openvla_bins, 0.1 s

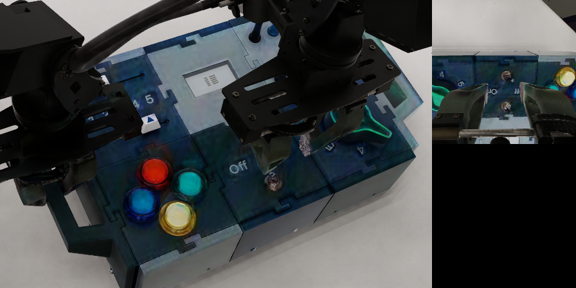R 65 5 638, -15 60 79, -86 31 -40, 40. L -149 42 645, -17 50 85, -87 33 -36, 15. Camera 742, 0 -40 -92

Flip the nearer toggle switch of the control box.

128 128 128 128 128 128 155 128 127 128 128 127 128 0
